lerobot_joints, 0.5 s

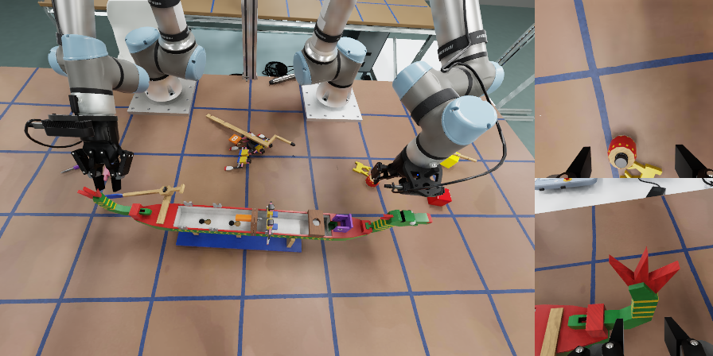R joints 74 -88 139 -186 -78 -6, 552 -339 190, 70 0 -71, -7 -100 -7, 37. L joints -72 -100 -112 -63 97 25, 495 428 132, -12 9 -99, -13 -99 -8, 71. Camera 816 17 706, -50 7 -86, 2 100 6
{"right_j1.pos": 73.7, "right_j2.pos": -87.7, "right_j3.pos": 138.8, "right_j4.pos": -185.7, "right_j5.pos": -78.0, "right_j6.pos": -6.0, "right_grip.pos": 41, "left_j1.pos": -72.4, "left_j2.pos": -100.2, "left_j3.pos": -111.5, "left_j4.pos": -62.6, "left_j5.pos": 97.3, "left_j6.pos": 24.8, "left_grip.pos": 80}

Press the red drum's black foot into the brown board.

{"right_j1.pos": 73.7, "right_j2.pos": -87.7, "right_j3.pos": 138.8, "right_j4.pos": -185.7, "right_j5.pos": -78.0, "right_j6.pos": -6.0, "right_grip.pos": 41, "left_j1.pos": -61.0, "left_j2.pos": -94.8, "left_j3.pos": -131.0, "left_j4.pos": -43.8, "left_j5.pos": 90.0, "left_j6.pos": 18.5, "left_grip.pos": 80}
